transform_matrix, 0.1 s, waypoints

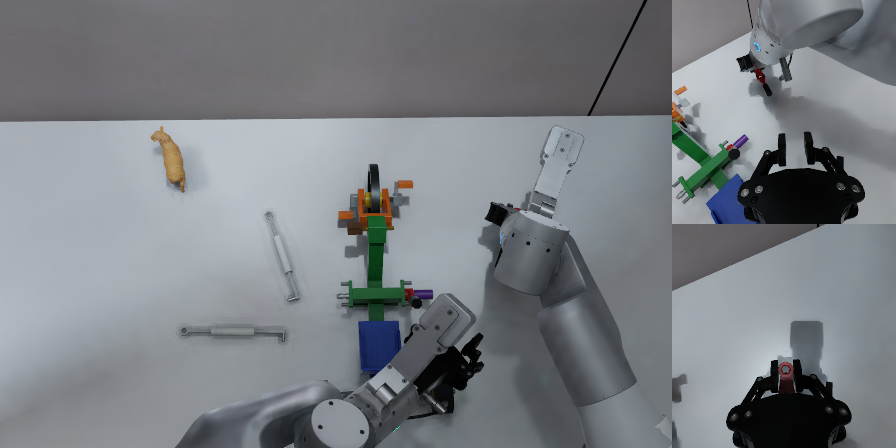R 616 -174 55, 60 -16 -78, -34 -94 -7, 17. L 406 -71 140, 61 -63 -48, -69 -72 7, 21. Camera 110 81 1052, 44 0 -90, 1 -100 0
right matrix: 0.724 -0.342 0.600 0.616 -0.309 -0.937 -0.161 -0.174 0.617 -0.069 -0.784 0.055; gripper: 0.017
left matrix: 0.387 -0.689 0.613 0.406 -0.288 -0.722 -0.629 -0.071 0.876 0.067 -0.478 0.140; gripper: 0.021

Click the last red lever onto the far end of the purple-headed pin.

right matrix: 0.679 -0.411 0.608 0.603 -0.444 -0.890 -0.106 -0.178 0.585 -0.198 -0.787 0.059; gripper: 0.000
left matrix: 0.381 -0.688 0.617 0.409 -0.288 -0.723 -0.628 -0.074 0.878 0.062 -0.474 0.139; gripper: 0.028
